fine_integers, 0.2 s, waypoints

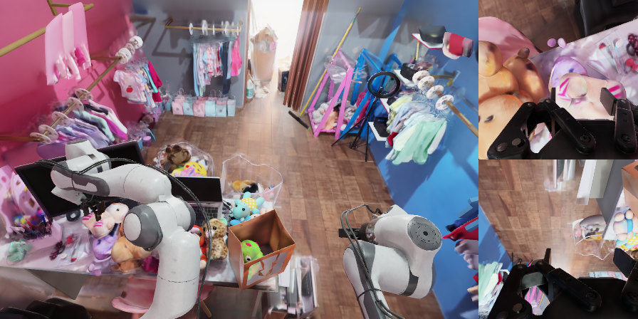R 348 -309 393, 46 -2 -89, 0 100 -2, 88. L 420 726 239, -35 4 -93, 32 94 -8, 66. Camera -89 80 1163, 70 4 -71, 8 -100 2
34756,-30919,39338,-69,26660,-235,8760,41975,72614,23864,-4679,-27384,355,6578

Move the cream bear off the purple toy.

34757,-30919,39339,-69,26660,-235,8760,41099,72459,21364,-4775,-27527,59,6662
